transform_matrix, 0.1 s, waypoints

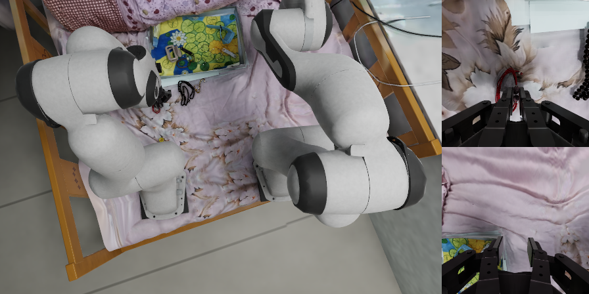R 340 -249 274, 0 0 -100, -100 4 0, 34. L 286 199 32, -18 0 -98, 0 -100 0, 9. Camera -102 9 1214, 15 -2 -99, -14 -99 0
right matrix: -0.041 -0.999 -0.001 0.340 -0.999 0.041 0.001 -0.249 -0.001 0.001 -1.000 0.274; gripper: 0.034
left matrix: 0.984 -0.002 -0.177 0.286 -0.003 -1.000 -0.002 0.199 -0.177 0.002 -0.984 0.032; gripper: 0.009

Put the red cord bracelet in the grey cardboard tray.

right matrix: -0.034 -0.999 0.000 0.340 -0.999 0.034 0.000 -0.250 0.000 0.000 -1.000 0.275
left matrix: 0.984 0.004 -0.177 0.286 0.003 -1.000 -0.004 0.199 -0.177 0.003 -0.984 0.042; gripper: 0.000
